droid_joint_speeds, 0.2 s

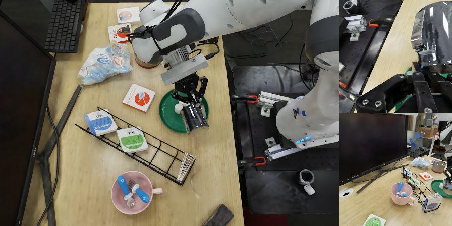R joints 20 25 -42 -128 36 97 26, 355 -46 106, -43 59 -68, 90 34 -27, 7. Camera 454 275 851, 0 -37 -93, -100 1 0

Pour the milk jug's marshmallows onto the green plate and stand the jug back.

[0.38, -0.50, -0.07, -0.27, -0.61, 0.50, 0.36, 1.00]
